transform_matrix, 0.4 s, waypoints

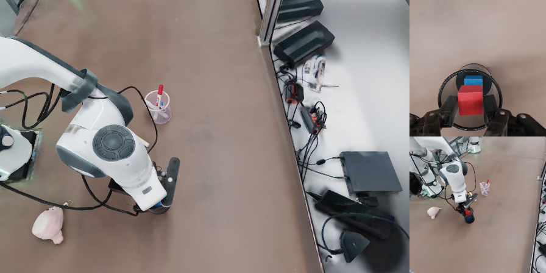R 504 -192 91, 0 0 -100, -20 -98 0, 35. Camera 648 -402 863, 3 45 -89, 100 -7 0
matrix: 0.981 -0.196 0.001 0.504 -0.196 -0.981 0.004 -0.192 0.000 -0.004 -1.000 0.091; gripper: 0.035

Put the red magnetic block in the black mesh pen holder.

matrix: 0.981 -0.194 0.003 0.509 -0.194 -0.981 0.000 -0.192 0.003 0.000 -1.000 0.074; gripper: 0.000
